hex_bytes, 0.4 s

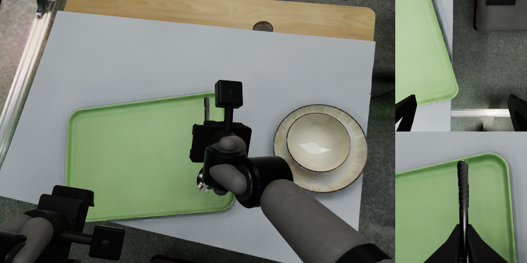R -78 624 182, -37 76 53, 91 41 4, 7. L -287 557 -8, 0 100 -2, -16 -2 -99, 89. Camera 717, -15 95 27, 99 15 0

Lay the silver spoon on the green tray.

6C85E599588967380FFA580080080080080080002A
